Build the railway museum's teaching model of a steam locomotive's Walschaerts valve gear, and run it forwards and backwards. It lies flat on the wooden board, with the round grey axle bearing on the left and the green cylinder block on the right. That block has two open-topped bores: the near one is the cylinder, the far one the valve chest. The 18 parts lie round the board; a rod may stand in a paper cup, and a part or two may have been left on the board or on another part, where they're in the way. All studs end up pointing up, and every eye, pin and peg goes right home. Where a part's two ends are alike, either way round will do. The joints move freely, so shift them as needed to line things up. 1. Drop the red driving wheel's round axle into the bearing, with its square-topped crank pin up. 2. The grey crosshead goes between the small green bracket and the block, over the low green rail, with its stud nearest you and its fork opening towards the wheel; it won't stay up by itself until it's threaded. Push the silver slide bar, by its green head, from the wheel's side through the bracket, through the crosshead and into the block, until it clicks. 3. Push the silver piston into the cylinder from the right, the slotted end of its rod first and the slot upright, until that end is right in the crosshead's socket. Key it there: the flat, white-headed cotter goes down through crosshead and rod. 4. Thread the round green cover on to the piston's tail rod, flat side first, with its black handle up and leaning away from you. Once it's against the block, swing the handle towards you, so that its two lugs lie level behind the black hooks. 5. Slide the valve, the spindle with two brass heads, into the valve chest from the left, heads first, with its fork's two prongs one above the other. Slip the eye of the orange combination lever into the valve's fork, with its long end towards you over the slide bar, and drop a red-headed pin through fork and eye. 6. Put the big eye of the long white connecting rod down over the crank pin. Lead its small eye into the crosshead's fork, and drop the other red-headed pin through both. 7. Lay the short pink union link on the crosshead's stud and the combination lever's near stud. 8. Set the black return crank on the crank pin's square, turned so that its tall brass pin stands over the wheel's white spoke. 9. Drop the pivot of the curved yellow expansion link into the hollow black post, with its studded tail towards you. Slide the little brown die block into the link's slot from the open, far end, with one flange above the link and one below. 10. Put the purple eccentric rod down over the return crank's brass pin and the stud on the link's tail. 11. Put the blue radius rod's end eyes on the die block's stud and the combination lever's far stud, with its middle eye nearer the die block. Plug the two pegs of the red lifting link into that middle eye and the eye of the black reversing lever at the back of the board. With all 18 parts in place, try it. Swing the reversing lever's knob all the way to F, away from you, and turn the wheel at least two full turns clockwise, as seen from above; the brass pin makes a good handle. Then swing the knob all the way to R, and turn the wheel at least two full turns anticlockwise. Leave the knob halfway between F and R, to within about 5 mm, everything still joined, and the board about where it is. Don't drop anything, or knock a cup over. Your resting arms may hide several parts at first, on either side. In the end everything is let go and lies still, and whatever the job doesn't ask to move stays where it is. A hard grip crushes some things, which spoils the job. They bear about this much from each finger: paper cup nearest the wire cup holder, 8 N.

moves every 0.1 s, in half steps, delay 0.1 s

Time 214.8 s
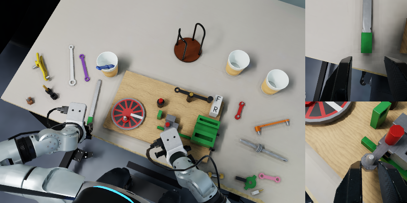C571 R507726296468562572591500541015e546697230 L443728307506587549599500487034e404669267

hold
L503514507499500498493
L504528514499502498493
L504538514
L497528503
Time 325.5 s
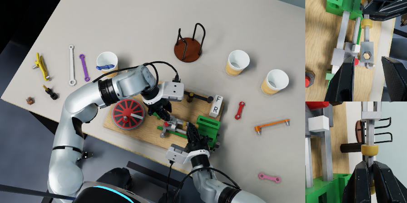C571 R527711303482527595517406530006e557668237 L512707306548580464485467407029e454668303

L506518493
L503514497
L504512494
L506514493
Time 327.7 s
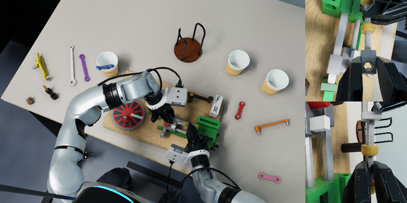C571 R527711303482526595517406530013e557668237 L513710304548580464486466407016e455671302

R501498502500500500510
R502504499
R502504499
R501504497
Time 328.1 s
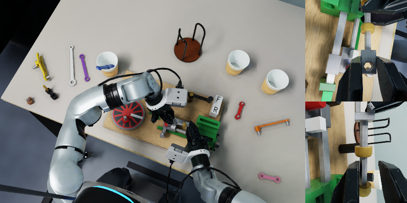C571 R527710304482526595517406529019e557667237 L513711304548580464486466407016e455671302

R499504498
R499498483501496502500
R498494470502494504500
R505486448500494506500
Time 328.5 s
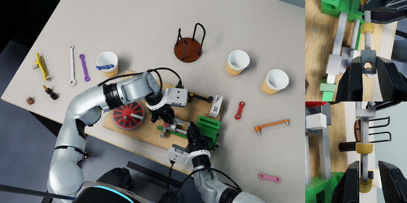C571 R528709301481526595517406529019e557665232 L513710304548580464486466407016e454671302

R509482433499496509500
R531476450497508523519 L468512518510504492490
R543474473492518538519 L440526533520510485490
R562478494487530551510 L453536548532518478490
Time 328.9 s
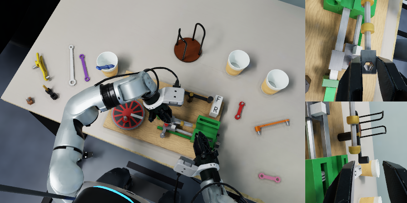C571 R534705293484525595528408529036e557661223 L507714308551580468486471405016e451673302

R579482502487536557500 L491538547539524473490
R583490507487538562500 L537538547538524476490
R590496508487540562500 L563538552535518479490
R593498509489542561500 L550524536522510486490
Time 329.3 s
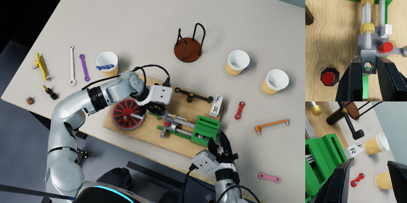C571 R551704293498531595567430525037e556658218 L512721315559577476468495405016e446677300

R596498508488544559500 L517510525513502495490
R599498509490544558500 L500498511
R601498508490546558500
R601520508490546558500
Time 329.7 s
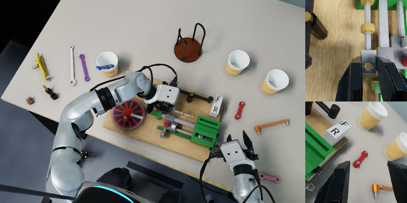C571 R564705294508539592589455512037e556658218 L513722317560577478468498405016e449679300

R598542507490544558500
R591574505490540550500
R586590503494538542500
R577602503495532535500
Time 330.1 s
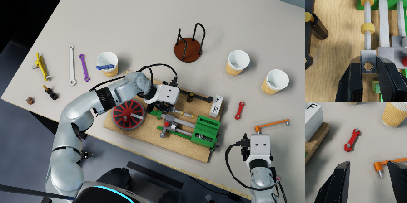C571 R577721296512552584599490492037e557665226 L513722317560577479468499405016e449679300

R580602499495532530500e496588547
R565554499500524515500e494562522
R550504501506518504500
R530478505507508497500
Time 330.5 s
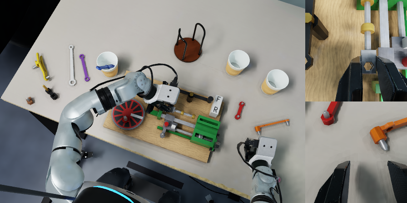C571 R584732296515555582598500482037e557674232 L513722317560577479468499405016e449679300

R517490499
R514496496
R511498495
R509498496
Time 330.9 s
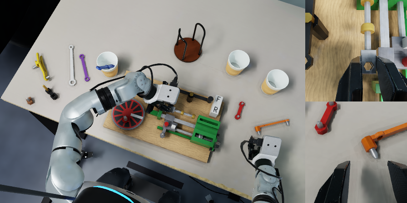C571 R585731296516554582598500481037e557674232 L513722317560577479468499405016e449679300

R506498500
R504498498
hold
hold
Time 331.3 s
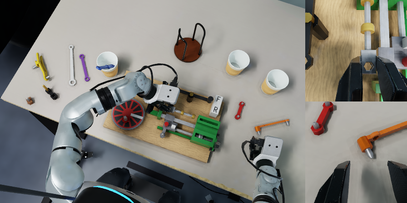C571 R585731296517554583598500480037e557674232 L513722317560577479468499405016e449679300

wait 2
L500508500
L500514500
L502518499
L501516497
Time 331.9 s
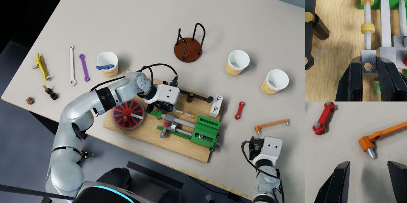C571 R585731296517554583598500480037e557674232 L514723318560577479468500405016e449679300

L504516494500500500490
L508516492
L508514492
L504510494
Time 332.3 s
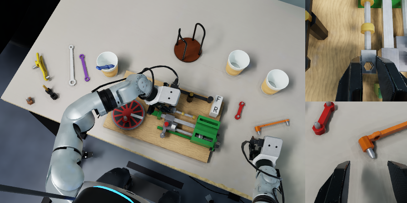C571 R585731296517554583598500480037e557674232 L515724317561577480468500405016e450680300

L499508498
L501506497
L500506496
L500506496
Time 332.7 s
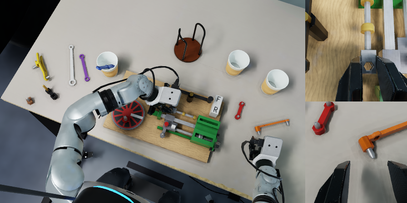C571 R585731296517554583598500480037e557674232 L515725317560577480468500405016e451680300

L498504496
L501500497
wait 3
L504500498502502499490
L506500498
L508500499
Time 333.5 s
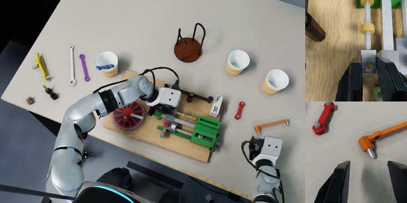C571 R585731296517554583598500480037e557674232 L515725317560577479467500405016e451680300

L508498499
L511498500
L514498498
L514498496
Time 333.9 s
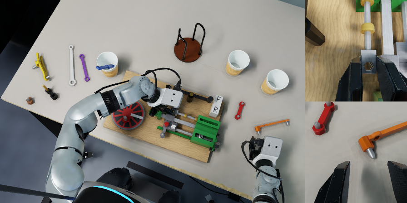C571 R585731296517554583598500480037e557674232 L517725316561577480467501406016e452681299

L513500495
L514500496
L514500496
L512500497
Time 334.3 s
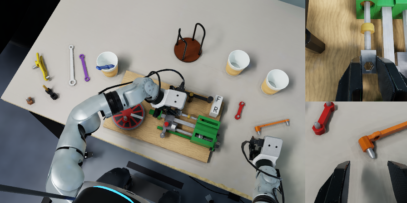C571 R585731296517554583598500480037e557674232 L520725315561577480467501406016e454681299

L514500496
L514500496
L512500497
L512498497
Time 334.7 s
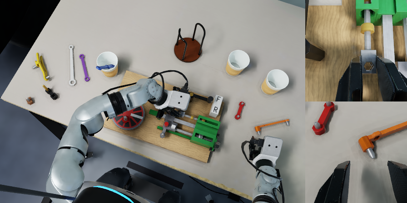C571 R585731296517554583598500480037e557674232 L522725314561577480467501406016e456681299

L512498497
L506500500
hold
hold
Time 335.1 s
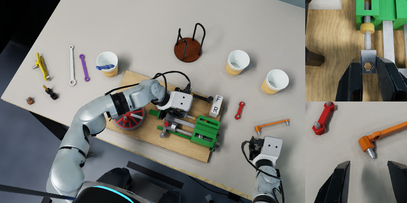C571 R585731296517554583598500480037e557674232 L523725314561577480467501405016e458681299

hold
L502498499
L506498498
L506500498
L507500497
L507500497
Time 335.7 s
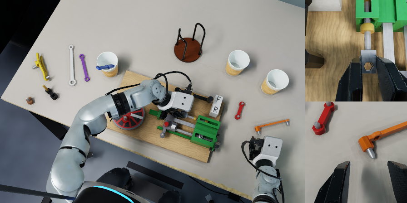C571 R585731296517554583598500480037e557674232 L524725313561577480467501406016e459681299

L507500497
L509500496
L513500495
L511500495
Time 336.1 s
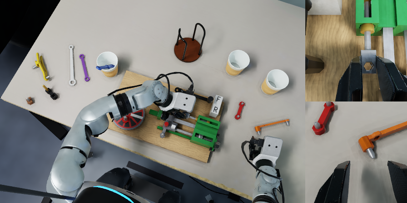C571 R585731296517554583598500480037e557674232 L526725313560577480467501405016e460680298

L513500495
L515500494
L511500495
L506500498
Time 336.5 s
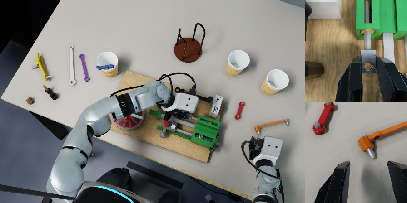C571 R585731296517554583598500480037e557674232 L528725312560577480467501405016e461680298

L505500496
L503500497
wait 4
R507512517494496500496 L502500499500502500516
R511524532490492502500 L502500499498502501516
R515526537490496502500 L491488504500500500513
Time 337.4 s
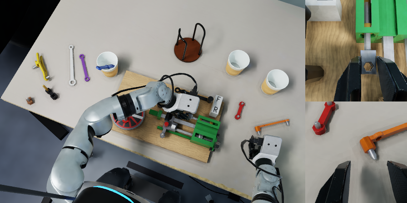C571 R585734299513556582599501484034e556676235 L529725312560577479466501406029e461680298

R523518529 L477476512
R518510523 L460462512500492500513
R517506519 L450456514497486499513
R514502507500502500493 L426468520496466500507
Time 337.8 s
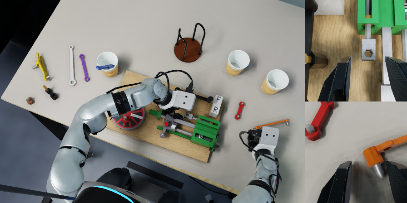C571 R586737304513558580599501484033e552682242 L520720316561578485474502404043e453679299

R510498502502502499493 L410484522493448503500
R506498498500502500469 L396490526493436503500
R501498502500500500472 L395488529494432502500
R501496502500500500484 L392488532496430500500
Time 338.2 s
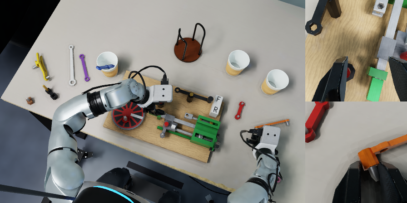C571 R587737304513558580599501484017e551684244 L503720320560580502507498400043e440681298

R503496501500500500485 L389486535496430502500
R499498503500500500485e500506494 L385486537496428502500
Re500508494 L384486539497428503500
L380488539497428503500
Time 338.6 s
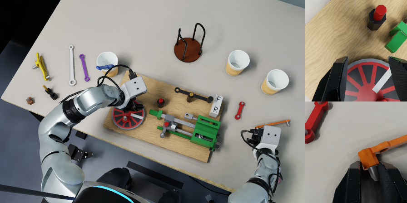C571 R587737304513558580599501483017e551684243 L481719327550582528553496415043e430687291

L377490538495428504500
L376494534493428503500
L379496531492428501500
L382502528492428501500
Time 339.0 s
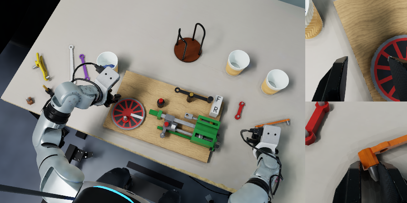C571 R587737304513558581599501483017e551684243 L462719333533584543582497442043e425689287

L380506528494428502500
L379518531494428502500e457480475
L377528532494426502500e462482477
L377542532495426504500
